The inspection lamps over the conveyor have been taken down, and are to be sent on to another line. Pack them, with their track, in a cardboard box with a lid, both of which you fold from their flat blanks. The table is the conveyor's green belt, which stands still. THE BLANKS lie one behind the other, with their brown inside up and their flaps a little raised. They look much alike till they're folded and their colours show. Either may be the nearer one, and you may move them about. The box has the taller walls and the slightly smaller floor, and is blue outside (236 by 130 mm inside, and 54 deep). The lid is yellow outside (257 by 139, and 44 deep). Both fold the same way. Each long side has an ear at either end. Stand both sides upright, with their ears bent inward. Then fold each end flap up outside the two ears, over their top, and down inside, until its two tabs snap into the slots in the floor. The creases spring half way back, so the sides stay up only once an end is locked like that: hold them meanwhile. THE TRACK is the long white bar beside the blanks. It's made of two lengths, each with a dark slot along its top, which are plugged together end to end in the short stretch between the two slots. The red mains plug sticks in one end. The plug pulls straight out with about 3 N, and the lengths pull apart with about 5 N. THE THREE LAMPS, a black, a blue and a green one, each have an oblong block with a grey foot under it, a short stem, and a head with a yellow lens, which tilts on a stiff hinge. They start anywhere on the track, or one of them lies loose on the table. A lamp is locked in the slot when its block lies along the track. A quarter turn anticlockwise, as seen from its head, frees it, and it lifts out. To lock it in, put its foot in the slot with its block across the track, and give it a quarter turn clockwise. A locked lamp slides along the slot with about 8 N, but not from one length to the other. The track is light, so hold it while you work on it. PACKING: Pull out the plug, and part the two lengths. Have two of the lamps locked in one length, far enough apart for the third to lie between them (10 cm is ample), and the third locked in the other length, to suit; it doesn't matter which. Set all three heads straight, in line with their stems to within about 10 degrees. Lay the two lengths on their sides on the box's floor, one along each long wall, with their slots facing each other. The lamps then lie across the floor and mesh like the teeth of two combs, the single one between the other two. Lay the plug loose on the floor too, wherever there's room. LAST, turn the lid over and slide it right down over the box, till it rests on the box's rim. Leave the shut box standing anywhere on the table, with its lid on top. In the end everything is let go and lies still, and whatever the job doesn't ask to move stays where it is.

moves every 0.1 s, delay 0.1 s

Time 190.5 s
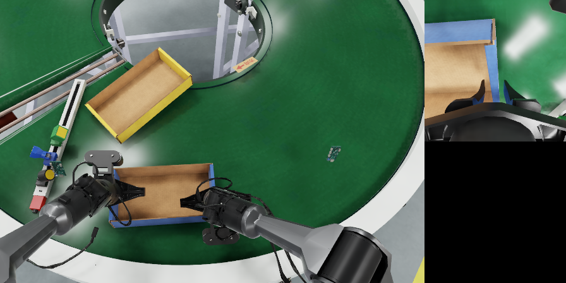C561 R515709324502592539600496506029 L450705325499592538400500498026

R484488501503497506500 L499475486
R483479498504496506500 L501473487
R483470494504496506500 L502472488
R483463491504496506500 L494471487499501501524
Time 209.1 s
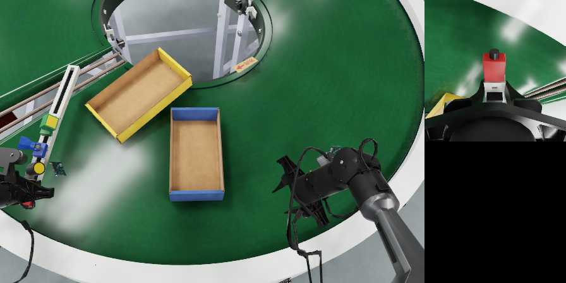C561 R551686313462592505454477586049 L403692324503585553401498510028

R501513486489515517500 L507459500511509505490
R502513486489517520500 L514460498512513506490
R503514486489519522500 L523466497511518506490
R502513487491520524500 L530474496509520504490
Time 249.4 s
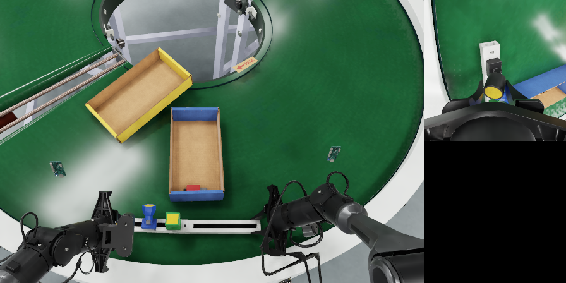C561 R537711306446584500498498600030 L460698303534586537501460592031

L501497509484500501490
L501497508481500501490
L501497506480500501490
L501497505480501501490
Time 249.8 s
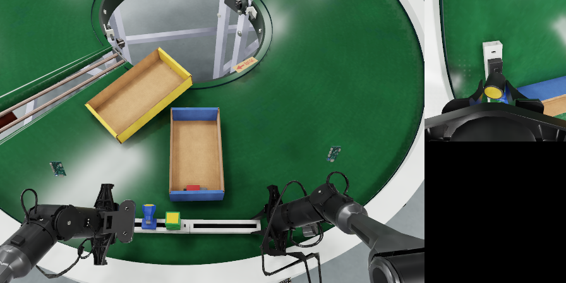C561 R537711306446584500498498600030 L460697304533593518501481598031

L501497504480501501490
L501497503479501501490
L501496501478500501490
L501495501478500501490
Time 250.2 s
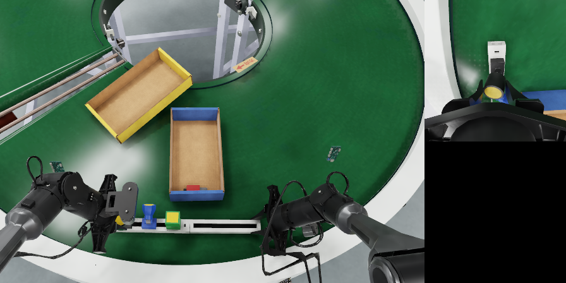C561 R537711306446584500499499600030 L460697306533594496502504600031

L501496499485500500490
L501496498492500500490
L501497498496500500516
L501497498497499499516
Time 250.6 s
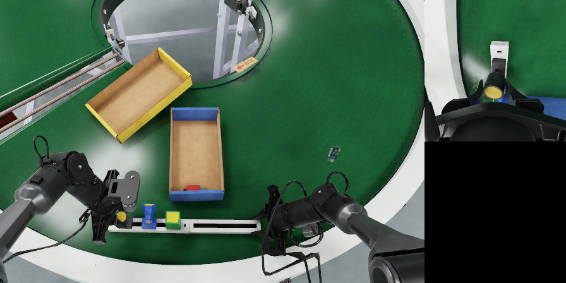C561 R537711306446584500499499600030 L460697306532593486502515599033

L501496498498500499513
L501497497
L501497497
L501497497
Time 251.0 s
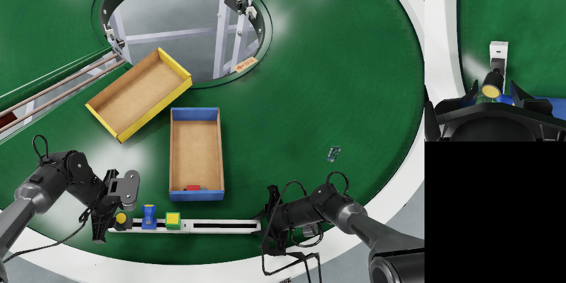C561 R537711306446584500499499600030 L459697306533593486501515599046

L498488499500499499500
L495479502502498499500
L499471503507496496532
L504467502511496493532
L517476501509498492518
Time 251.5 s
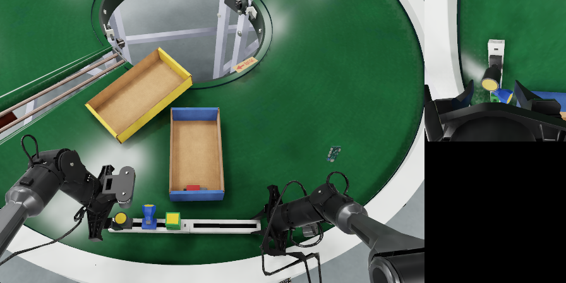C561 R537711306446584500499499600030 L459690308535593494499507600076

L526486501505501492500
L529494502503502493500
L524496502502501495500
L521499503502500496500
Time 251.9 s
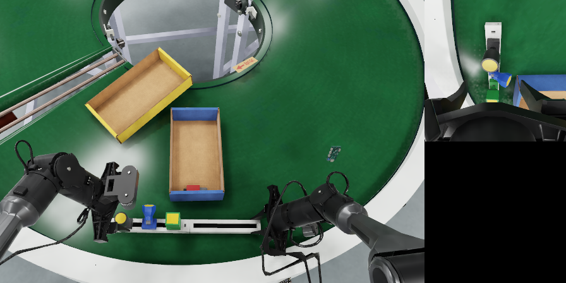C561 R537711306446584500499499600030 L465687308541591498501502600078

L520500503501500496500
L519501503501500496500
L517501502500500496500
L515500502500500497500
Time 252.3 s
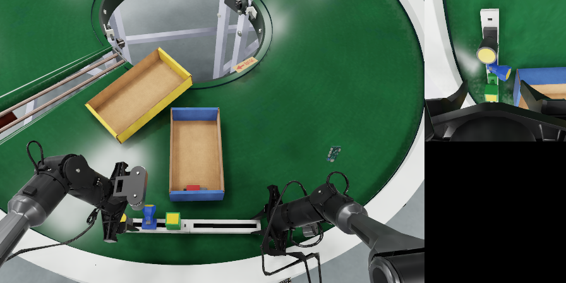C561 R537711306446584500499498600030 L469688308543590499502501600078

L515500502500500497500
L515500502500500497500
L515499503501500496500
L512498503501499497500
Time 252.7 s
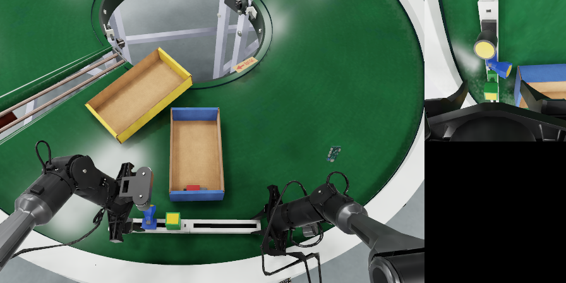C561 R537711306446584500499498600030 L472689308545590498503501600078

L509497502
L507498501
L506498501
L506498501
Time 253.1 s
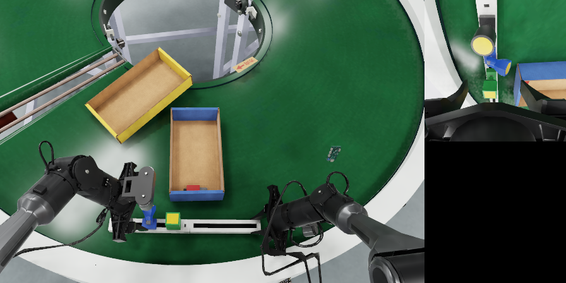C561 R537711306446584500499498600030 L473689309545589499502500600078

L505498501
L505498501
L505498501
L505498501
L505498501
L505498501
L503498501
L502498501
L502498501
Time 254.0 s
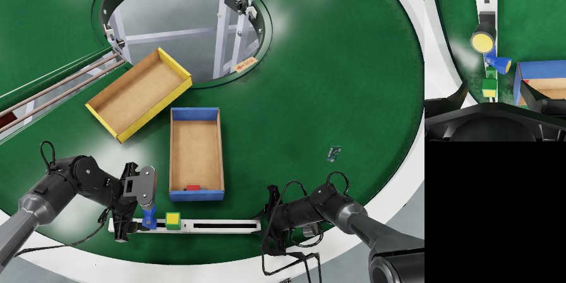C561 R537711306446584500499498600030 L474688309546589499502500600078

L502498501
L501498501
L501498502
L501498502
L501498502
L501498502
L501498502
L501498501
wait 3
R502503498499500499490 L501502500499500496500
R505506497498500499490 L501505499499499491500
R504506497 L500515498499500493500
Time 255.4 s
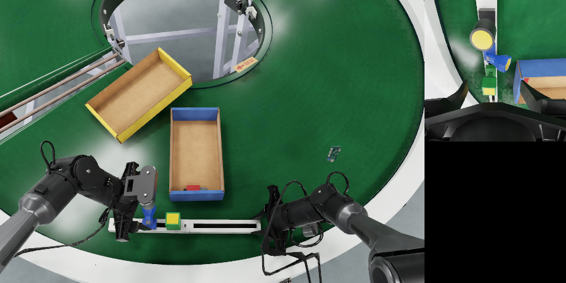C561 R537711306446584501499498600030 L475688309550587499501500600078

R503505497 L498525497499500496500
R502505497 L497530497
R502505497 L497531496
R502505497 L497531496498501500500
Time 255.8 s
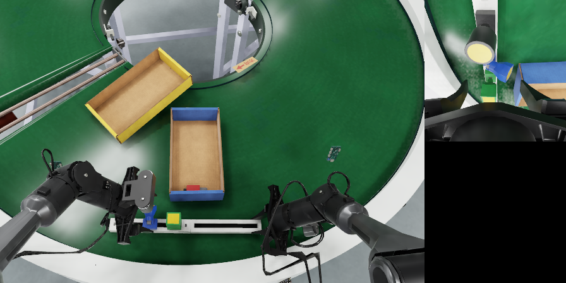C561 R538711306446584501498498600030 L475696309553585500501499600078

R502505497 L497531495
R505504509500507498490 L498523484495503500488
R507504520502514498490 L498514473493505500488
R507503520502513498490 L498501475494505500490
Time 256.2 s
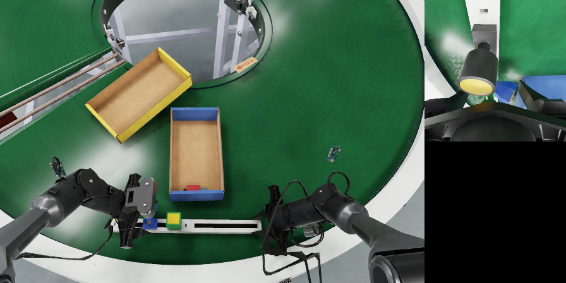C561 R538711306445584500500499600030 L475703307553585498501502600067

R506503517502511497490 L498493481495504500500
R506503517502511497490 L498488482495503501492
R506503517502511498490 L498485481495504501494
R506503517502511498490 L498486480495505501487
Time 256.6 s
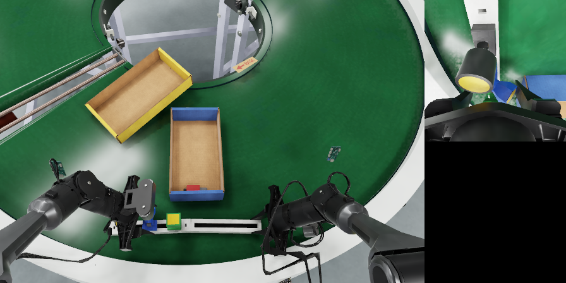C561 R538711306445584501500499600030 L475701307553585499500501600058

R506503517502511497490 L498487478495505501489
R506503517502511497490 L498493478495505501482
R506503517501511498490 L498498479495505501487
R505503512501508498490 L498501483493505501504
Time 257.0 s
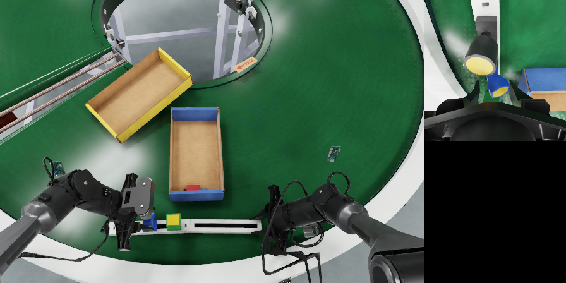C561 R538711306445584501500499600030 L475697307554584500499500600036

R505503508501506498490 L498503486491504501509
R504503506500504498490 L498502490491503501500
R503503503500503498490 L498502494492502501500
R503503501499501498490 L497502496492502501500
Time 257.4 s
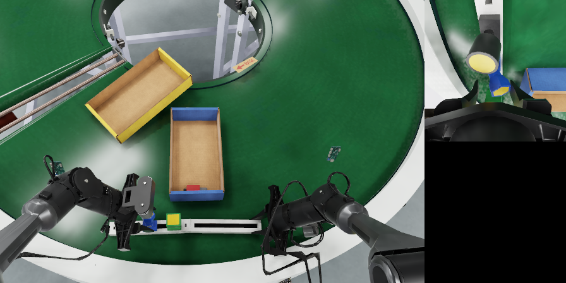C561 R538711306445584501500499600030 L476697306554584496501505600044

R502504499499499499490 L497501498493502501500
R502504497499498499490 L497500499494501501500
R502504497 L497500497495501501460
R502504497 L496500495496501501460
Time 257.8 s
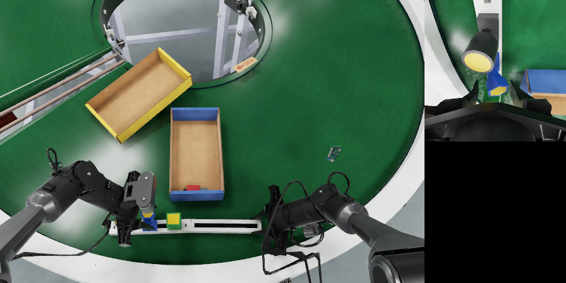C561 R538711306445584500500499600030 L476697307553584493500508600029

R502504497 L496501493496502501472
R502504498 L496501493496502500473
R502504498 L496501493496502500473
R502504498 L496501493497502501473
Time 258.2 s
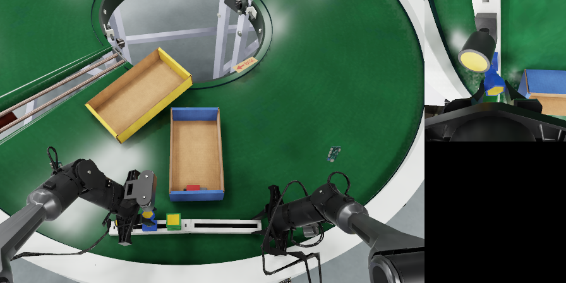C561 R538711306445584500499499600030 L476697308553584493500509600028

R502504498 L496501493497502501490
R502504498 L496501492497502501490
R502504497 L497501493497502501490
R502504498 L497501493497502501490
R502504498 L496501493497502501490
R502504497 L496501493497502501490
R502504498 L496501493497502500490
R502504498 L497501493497502500490
R502504497 L496501492497502501490
R502504497 L496501492497502501490
R502504498 L497501493497502501490
R502504498 L496501493497502501490
R502504498 L496501493497502501490
R502504498 L497501492497502500490
R502504497 L497501492497502500490
R502504498 L496501493497502501490
R502504498 L496501493497502501490
R502504498 L496501492497502501490
R502504498 L497501493497502501490
R502504498 L497501493497502501490
R502504498 L496501492497502500490
R502504498 L496501493497502500490
R502504497 L496501493497502501490
R502504498 L496501493497502501490
R502504498 L497501493497502501490
R502504497 L497501492504502501490
R502504498 L497501492511502501490
R502504498 L496502493517501501490
R502504498 L496503494520501501490
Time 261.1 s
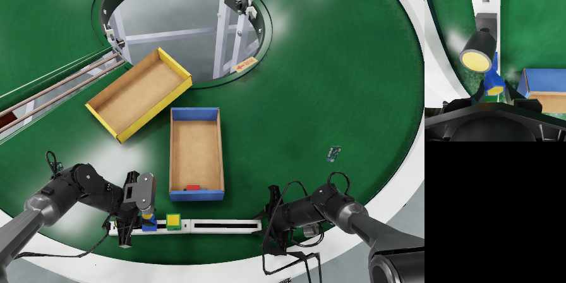C561 R538711306445584500499499600030 L476696307553585501499499600028

R502504497 L497504495521501502490
R502504497 L497504495521502502490
R502504498 L497505496514502502490
R502504498 L497505497507501502490
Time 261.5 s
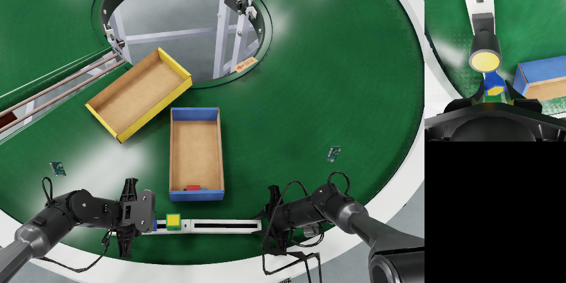C561 R538711306445584500499499600030 L476696306552583519500478597028

R502504498 L497505498503501502515
R502504498 L496505497501501502515
R502504498 L496505497501501502512
R502504497 L497504498
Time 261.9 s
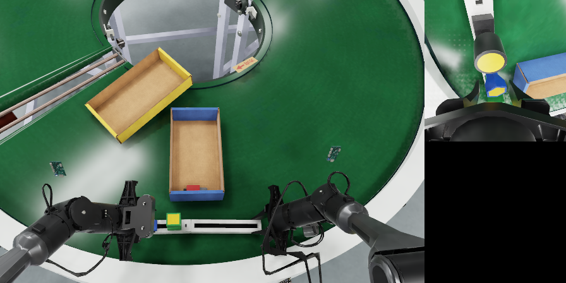C561 R538711306445584500499499600030 L476697305552583520500476597042

R502504498 L497503499
R502504498 L497503499
R502504498 L497503497495501501500
R502504498 L496503496490500501500
R502504497 L496503495485500501500
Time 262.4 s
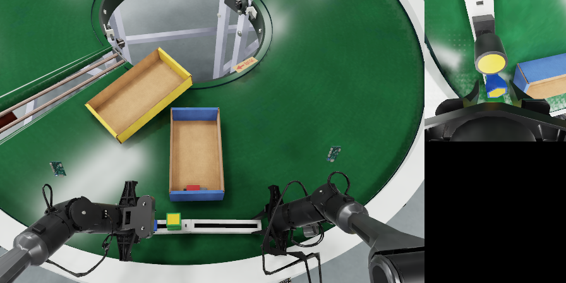C561 R538711306445584500499499600030 L476697305552584516500481598042

R502504497 L496503495483499501500
R502504498 L495503495482499501500
R502504498 L495502494481499501500
R502504498 L495502494487500501500
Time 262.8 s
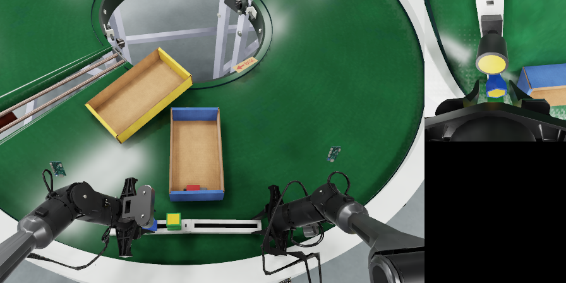C561 R538711306445584500499499600030 L475697305553585504497497600042

R502504498 L496502494492501502500
R502504497 L497502495496501502460
R502504498 L497502495497501501460
R502504498 L497502495497501501474
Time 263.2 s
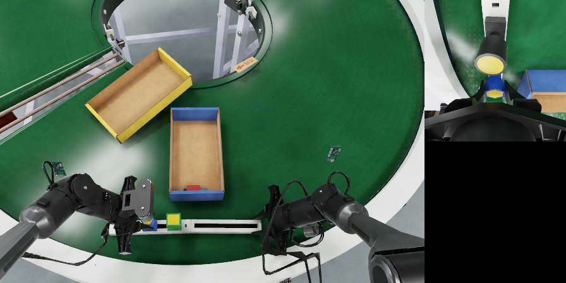C561 R538711306445584500499499600030 L475697305552585501496501600027

R502504497 L497502495497502501475
R502504497 L497502494497502501475
R502504498 L497502494497502501490
R502504498 L497502494497502501490
R502504498 L497502494497502501490
R502504498 L497502494497502501490
R502504498 L498502495
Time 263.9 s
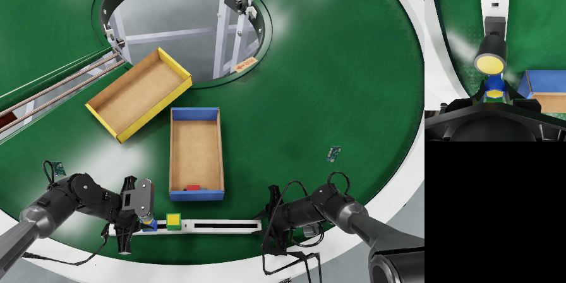C561 R538711306445584500499499600030 L475697305552585500496502600026

R502504498 L498502496
R502504498 L498502497
R502504498 L498502497
R502504498 L498502497
R502504498 L498502497
R502504498 L498502497
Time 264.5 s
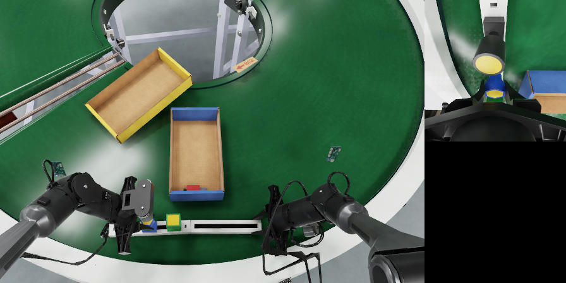C561 R538711306445584500498499600030 L475697304552585499497503600026

R502504498 L498502497
R502504498 L499502498
R502504498 L499502498
R502504498 L499502498
R502504498 L499502498
R502504498 L499502498
R502504498 L498502498
R502504498 L499502498
R502504498 L499501498
R502504498 L499501499
R502504498 L499501499
R502504498 L499501499
R502504498 L499501498
R502504498 L499501499
R501504498 L499501500500492500490
R501504497498502498490 L499501502501483500490
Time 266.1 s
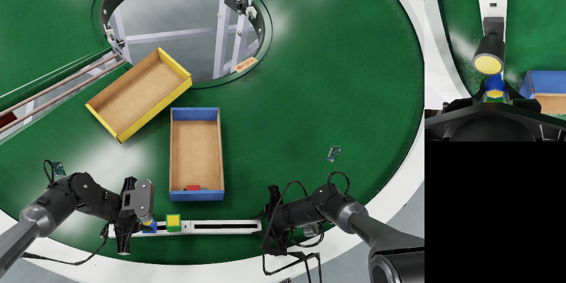C561 R538711306445584500498499600030 L475697304552585499496504600026

R501504497498501498490 L499501503501476500490
R501504497 L499501505502473500490
R501504498 L500501506503473499490
R501504498 L500501507504473499490
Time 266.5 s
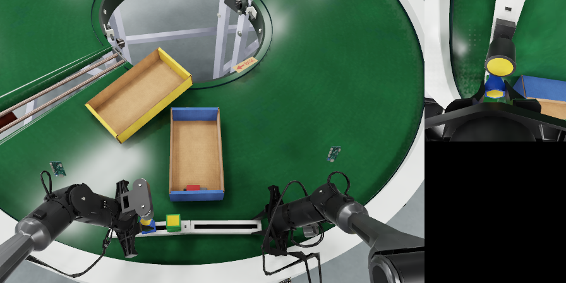C561 R538711306445584500499500600030 L474697304550586512470504595026

R501504498 L500500508504473499490
R501504498 L501499509504472498490
R501504498 L502498510505473497490
R501504498 L503496511506473496490
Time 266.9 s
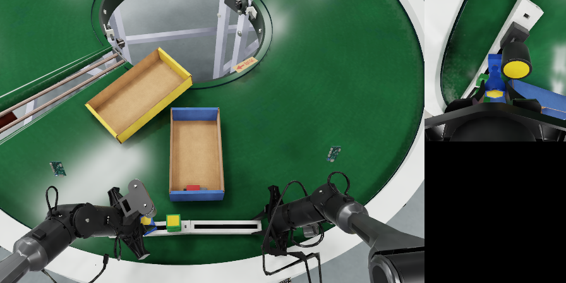C561 R538711306445584500499500600030 L474697305544586526444503583026

R501504499 L505495510506475496490
R502504499 L507494509506476495490
R502503499 L508495507505477495490
R502504499 L509495505504478494490
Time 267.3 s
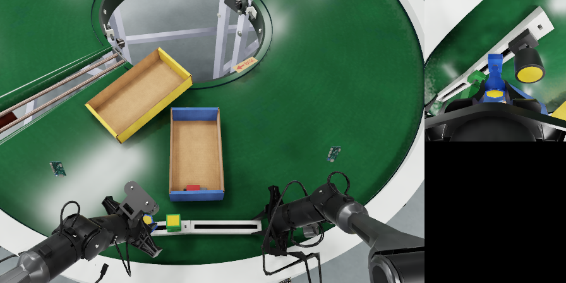C561 R538711306445584499499500600030 L474697305534586538423503563026

R501504499 L509496504504478495490
R501504499 L508497503503479496490
R501504499 L507498503503479497490
R502503499 L506498503503479498490
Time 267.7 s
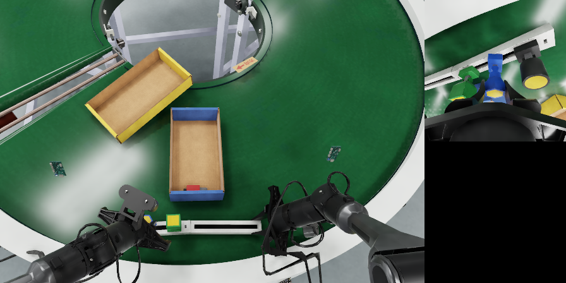C561 R538711306445584499499500600030 L473697305522585547407503538026

R502503499 L506498503503479498490
R502503499 L505497504503479499490
R502503499 L505497504504479499490
R502503499 L505496505504479499490
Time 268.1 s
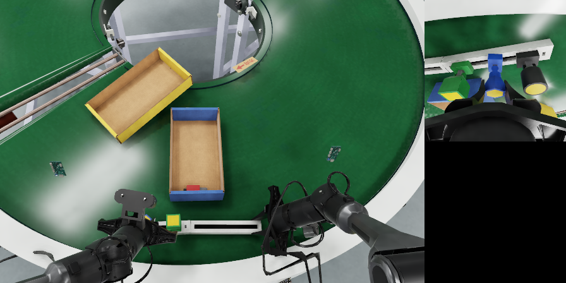C561 R538711306445584499499500600030 L472697304507585552400502509026

R502503499 L506496505504488499490
R501503499 L508496505504497499490
R501503499 L509496505504503500490
R502503499 L509496505504505500490
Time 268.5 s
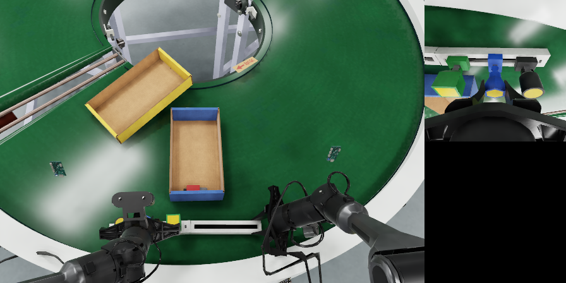C561 R538711306445584499499500600030 L471697304499585553400502494026

R502503499 L509496505504505500490
R502503499 L509496505504506500490
R502503499 L509496505504506500490
R502503499 L509496505504506500490
R502503499 L509496505504506500490
R502503499 L509496505504506500490
R502503499 L508497504504505499490
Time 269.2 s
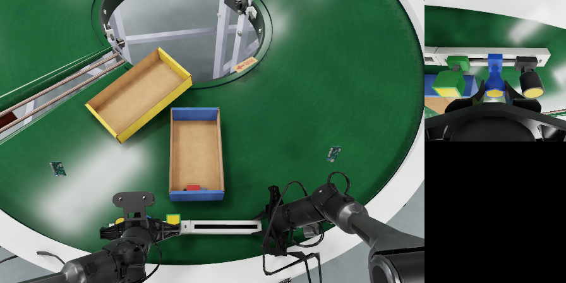C561 R538711306445584499499500600030 L472697305499584554400501496026

R502503499 L507497503503503499490
R502503499 L505497502
R502503499 L503497502
R502503499 L504498502
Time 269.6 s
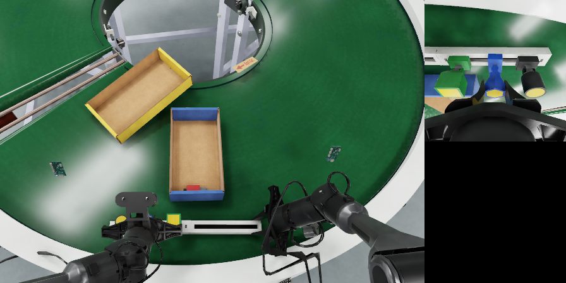C561 R538711306445584499499500600030 L473697305499584555400501497026

R502503499 L504498502
R502503499 L503497502
R502503499 L503497501
R502503499 L503498501
R502503499 L503498501
R502503499 L504498501
R502503499 L503497502
R502503499 L503497501
R502503499 L503498501
R502503499 L503498502
R502503499 L504498501
R502503499 L503497501
R500501500500501500490 L501492502
R498499501 L499486502501500500490
R498500501 L500480502
L499476502
L500477489
L502479476
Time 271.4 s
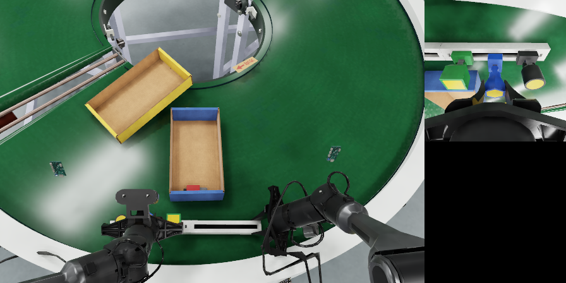C561 R538711306445584499499500600030 L473692304499584555400500498026

L510485469
L517489468501499499490
L528491479
L536492490
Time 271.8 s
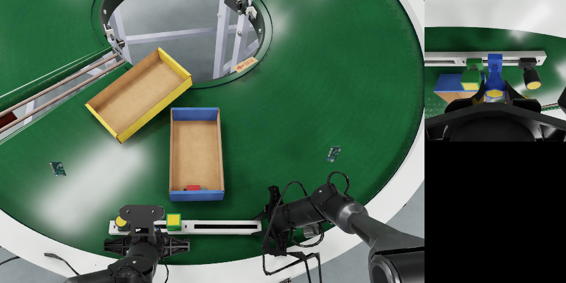C561 R538711306445584499499500600030 L479689294500584555400501499026

L526494498
L527494500501499499490
L530493500
L524493500
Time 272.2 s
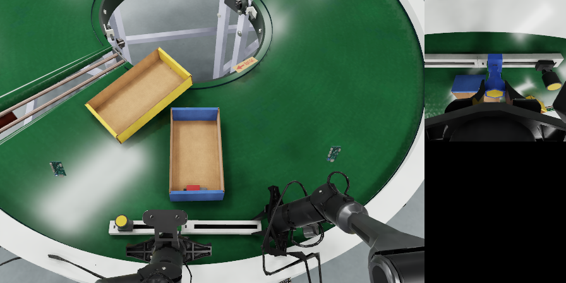C561 R538711306445584499499500600030 L491689294500584555400501499026

L527492500501500498490
L531490501
L524490501
L527491500
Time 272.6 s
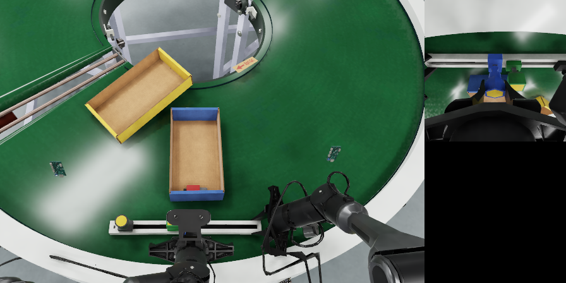C561 R538711306445584499499500600030 L501689294501584555400502499026

L530492499
L525491499
L520492508
L516491515
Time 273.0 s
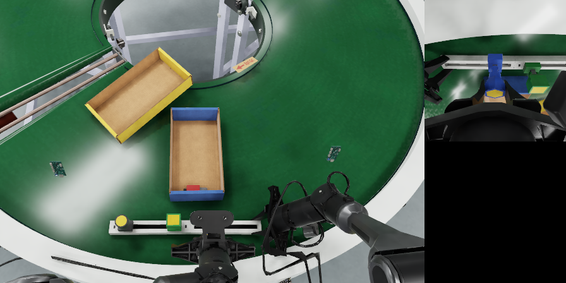C561 R538711306445584499499500600030 L511690294500584554400501499026

L515490519
L508489516
L503490515
L501490515
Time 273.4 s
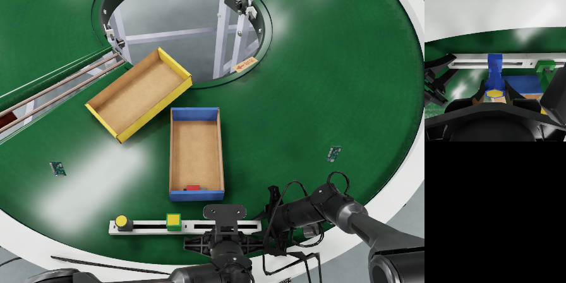C561 R538711306445584499499500600030 L515692298499584554400499499026

L501490515501500497490
L502489514501501496490
L503488513501501496490
L503488512502501496490
